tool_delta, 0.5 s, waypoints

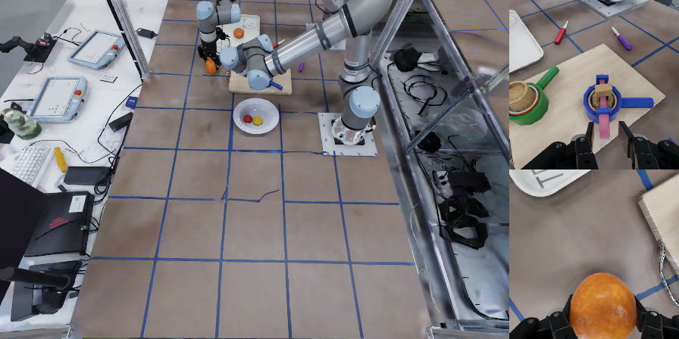R -198 968 1162, 0 100 0, 86 0 -51, 63. L 42 876 1001, 39 74 54, 81 0 -59, 30. Camera 1000, 3 88 48, 100 -3 0

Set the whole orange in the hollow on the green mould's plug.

R502504473500500500459 L500500500500500500501
